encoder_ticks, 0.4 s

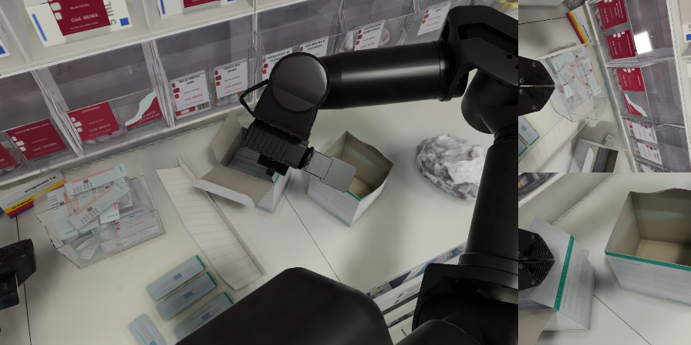R joints 53 -131 -61 -111 30 -60 78, 460 -283 173, 47 -37 -80, -38 73 -56, 0. L joints 40 92 83 -139 147 53 44, 380 175 336, 68 -41 -61, -51 -86 0, 0. Camera 41 37 796, 51 -33 -79, -52 -85 1
2653,555,1353,781,2392,1363,2939,0,2502,3100,2990,471,3723,2651,2545,0

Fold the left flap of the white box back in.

2684,509,1344,829,2416,1375,2915,0,2502,3100,2990,471,3723,2651,2545,0
